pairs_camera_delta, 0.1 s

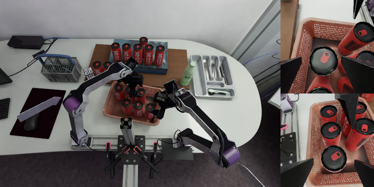R 75 73 831, -54 24 80, 31 -83 46, 74. L 1 -17 896, 51 44 74, -10 88 -46, 74. Camera 940, 0 -47 -88

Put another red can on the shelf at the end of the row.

R: position x=+0 y=+0 z=+0 rotation rx=+0.0 ry=+0.0 rz=+0.0 | L: position x=+4 y=+14 z=+20 rotation rx=-0.9 ry=-0.6 rz=+0.4 grip=+1
